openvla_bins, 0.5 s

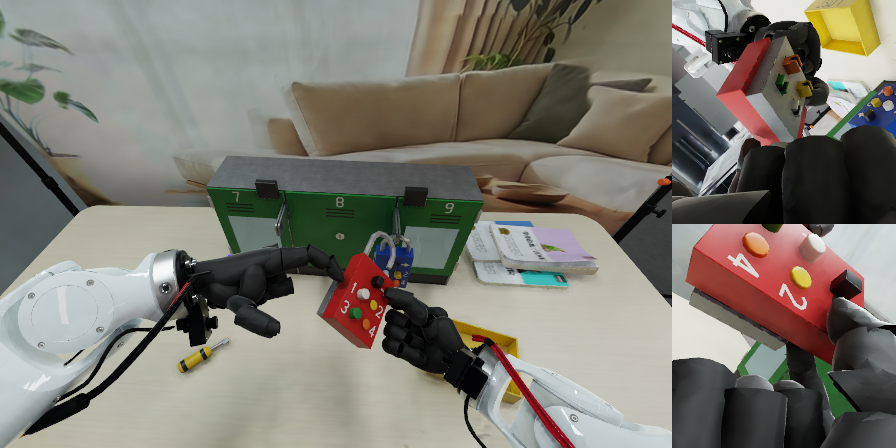R 62 99 417, -53 -85 -9, 61 -30 -74, 21, tips -4 -136 189, -3 -165 188, -20 -127 109, -5 -129 101, 11 -124 92. L -34 108 352, 81 49 -31, 52 -37 77, 93, tips -62 75 188, -55 183 194, -34 122 110, -15 126 104, -3 128 97. Camera 613, -1 -71 -70

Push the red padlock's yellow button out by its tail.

128 127 117 126 96 171 0 128 128 128 128 128 128 128 128 128 128 128 128 128 128 128 128 128 124 99 162 72 254 128 128 128 128 128 128 128 128 128 128 128 128 128 128 128
